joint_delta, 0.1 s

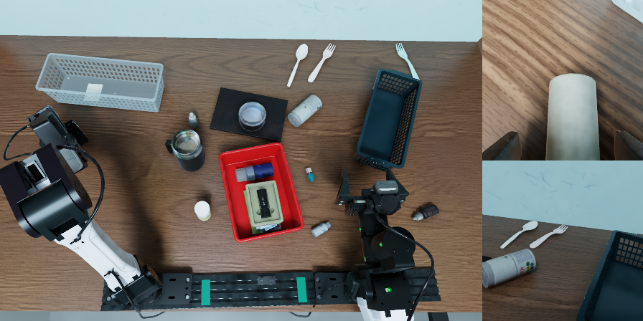R joints 4 0 1 -4 5 -6, 241 -249 188, 100 -2 -4, -1 -99 11, 92. L joints 33 122 59 22 -4 -4, 418 538 23, 61 48 -64, 62 -78 1, 48. Camera 4 45 891, 36 -2 -93, -1 -100 2

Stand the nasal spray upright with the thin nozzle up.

L500500500500501500497
